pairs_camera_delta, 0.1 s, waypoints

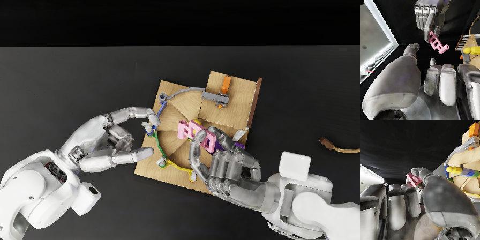R 43 21 687, -42 -90 8, 72 -28 64, 4, tips -43 -88 190, -41 -98 190, -26 -77 96, -8 -80 90, 10 -86 79. L -51 33 689, 99 6 -13, 14 -71 69, 55, tips -53 64 197, -52 129 197, -25 79 99, -6 81 93, 14 87 84. Camera 1030, 0 -20 -98

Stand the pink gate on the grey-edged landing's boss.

R: position x=+0 y=+0 z=+0 rotation rx=+0.1 ry=+0.2 rz=+0.1 grip=-4 thumb thumb_x=+0 thumb_y=+0 thumb_z=+0 index index_x=+0 index_y=+0 index_z=+0 ring ring_x=+0 ring_y=+0 ring_z=+0 little little_x=+0 little_y=+0 little_z=+0 | L: position x=+13 y=-18 z=+25 rotation rx=-8.1 ry=-7.3 rz=+7.8 grip=+3 thumb thumb_x=+0 thumb_y=+1 thumb_z=+0 index index_x=+0 index_y=+0 index_z=+0 middle middle_x=+0 middle_y=+0 middle_z=+0
